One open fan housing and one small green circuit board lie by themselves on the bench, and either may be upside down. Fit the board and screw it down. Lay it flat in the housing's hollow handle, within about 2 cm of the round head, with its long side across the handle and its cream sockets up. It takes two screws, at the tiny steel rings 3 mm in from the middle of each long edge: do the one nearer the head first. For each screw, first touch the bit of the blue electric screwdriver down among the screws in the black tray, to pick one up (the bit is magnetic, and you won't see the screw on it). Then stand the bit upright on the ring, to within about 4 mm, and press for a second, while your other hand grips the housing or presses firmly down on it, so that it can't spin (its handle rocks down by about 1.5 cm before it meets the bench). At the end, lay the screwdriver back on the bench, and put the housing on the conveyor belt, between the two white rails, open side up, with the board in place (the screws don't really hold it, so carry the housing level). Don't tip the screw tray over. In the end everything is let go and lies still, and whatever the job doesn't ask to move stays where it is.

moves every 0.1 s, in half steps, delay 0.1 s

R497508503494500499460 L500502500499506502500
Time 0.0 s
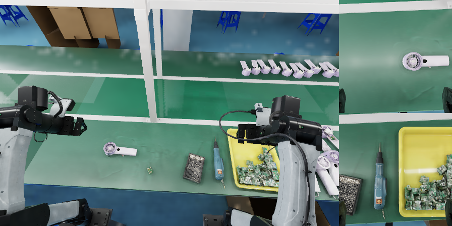C551 R577631332504588547600500493098 L401632343504588548600499492098

R493516506488500501460 L502502501497512503500
R487544514478502501478 L504506502495522507500
R478564521471502502500 L508508501492532508500
R479562517473504501500 L510504498492532508500
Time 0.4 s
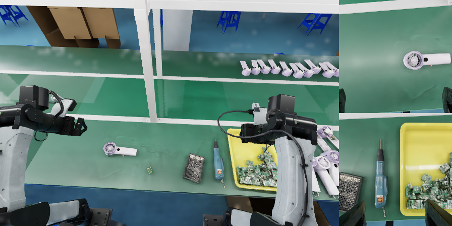C551 R575636335502592540600501494059 L401634343505589545599502485098

R480570515475506502500 L512504497493534506500
R482572516478508501500 L515508496493534506500
R477578523480506502500 L517512496493536506500
R483560523485504500500 L514510497494530504500
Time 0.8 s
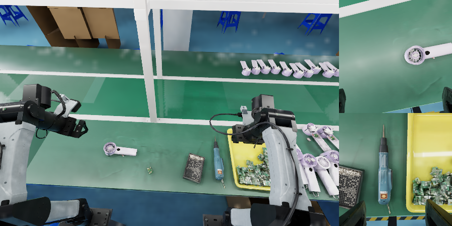C551 R571648337500596526600502493059 L402635344507591541596505471098

R484562526487504499500 L516512498494532504500
R484564526487506499500 L519516497493534506500
R478580525485504500500 L522520499491536505500
R484564521487504499500 L520518498492530503500
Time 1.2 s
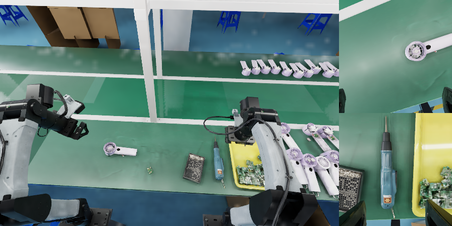C551 R568658340500598518600502492059 L402637345509592538591509459098

R484566521487504499500 L520526498489530504500
R486566522486504498500 L523530497489532504500
R482582521481504498500 L526536496489536506500
R486570516483504499500 L521532496489530504500
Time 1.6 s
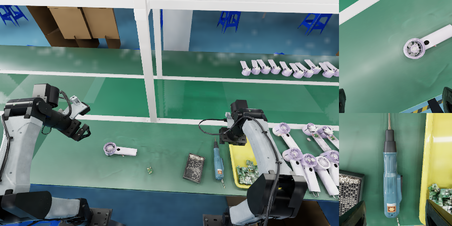C551 R565669344499599510600501491059 L405641345510594534584510447098

R489572510485504500500 L520536500491532505500
R492572509485504500500 L522540505490536507500
R490572507485502500500 L522542505490536507500
R490568502485502500500 L525552509489542510500
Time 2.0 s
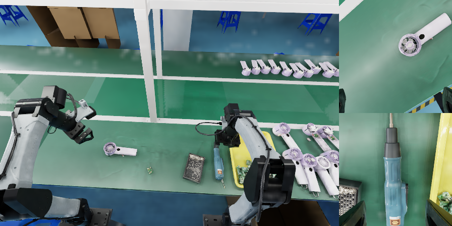C551 R564681346499600502599501490059 L408646346512595527575509434098

R492558499489500500500 L525558509488546512500
R495538498 L528566510487552514500
R495526498 L527570512487554514500
R495516496 L526572511487556514500
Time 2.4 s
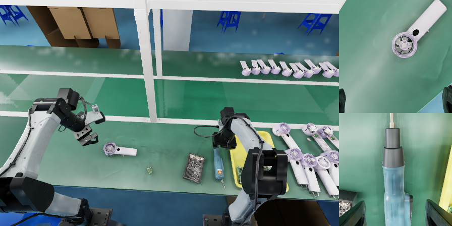C551 R564687347499600500599501490059 L412655348512598519557509419098

R496510494 L524570510487556514500
R495510491 L522570510487556514500
R496510489494500499500 L519568506487556514500
R496510489494500499500 L516568503487556514500
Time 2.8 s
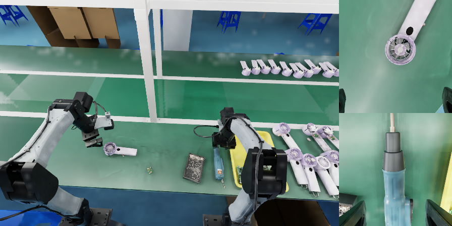C551 R564687347499600502599501490059 L416666350508599510533507406098

R494510489494500499500 L513566499486556516500
R494508489494500499500 L510562498487554514500
R494508489494500499500 L506556496488548512500
R494506489494500499500 L503544493489538510500
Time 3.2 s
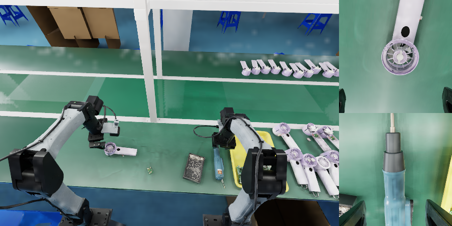C551 R564688347499600502599501490059 L418675352503600504509504400098

R495506487494500499500 L502536490490528507500
R495506487494500499500 L502532490491520505500
R497506488494500499500 L501530487490516502500
R496506489494500499500 L501530487490512502500
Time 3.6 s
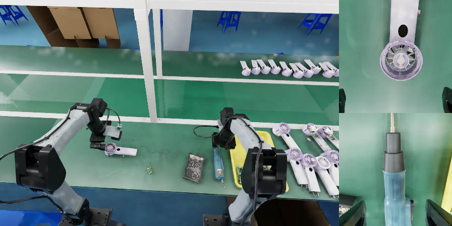C551 R564688347499600502599501489059 L418679352500600503498503400098

R496506489494500499500 L502526486490512502500
R496506489494500499500 L503526484490508502500
R496506489494500499500 L503526484491506500500
R496506489494500499500 L503524484491504500500
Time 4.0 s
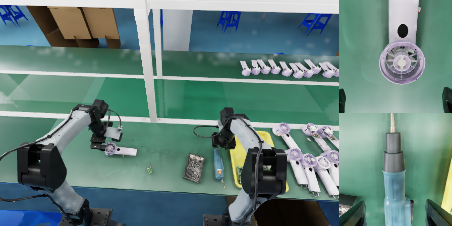C551 R564688347499600502599501489059 L418682352499600503495503400098

R496504489494500499500 L503520484491504500500
R499504488494500499500 L503514484491504500500
R500504491 L503512484491504500500
R500502491 L504512482489504500500
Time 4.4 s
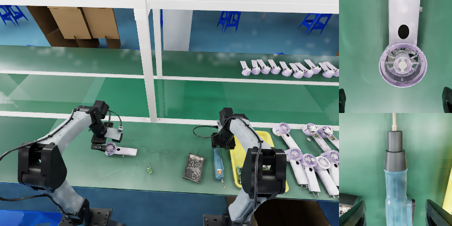C551 R563688347499600501599501490059 L418683353499600503495503400098

R500502491 L502512481489504500500
R500502491 L502512481489504500500
R501502494 L502510481489504500500
R501502494 L502510481489504500500
R501502494 L502510481489504500500
R501502494 L502510481489504500500
R500502496 L502510481489502500500
R500502496 L502510481489502500500
R500502496 L502510481489502500500
R500502496 L502510481489502500500
R502502496 L502510481491502500500
R502502496 L502508481491502500500
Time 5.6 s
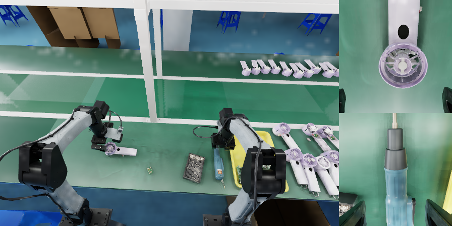C551 R563688346499600500599501489059 L418684353499600502495502400098

L503506484492502499500
L502502486494502499500
L502502486494502499500
L502502486494502499500
L502502486494502499500
L502502486494502499500
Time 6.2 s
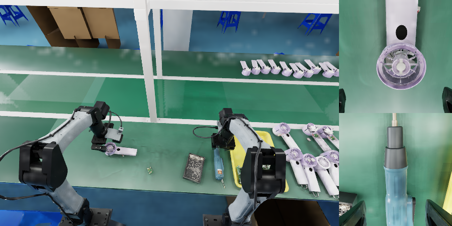C551 R563689346499600499599501489059 L418684352499600501494501400098

L503502488494502499500
L502502490
L502502495
L502502496
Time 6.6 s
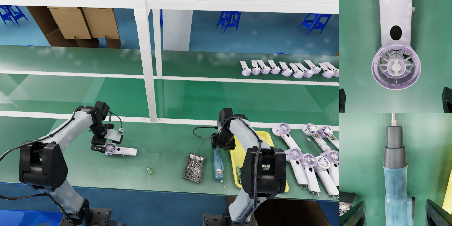C551 R563689346499600499599501489059 L418684351499600499494499400098

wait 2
R501506498 L503508497
R500514496 L505516498
R501528494 L505530498
R501538498 L507542503
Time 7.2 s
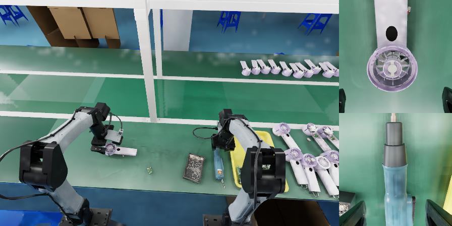C551 R563691344499600497599500489059 L418686349498600497493497400098

R500542504 L508548508
R500540511506500501500 L507544514507500499500
R500532515506500501500 L505532518508498497500
R501524518509500500500 L505524519510498498500
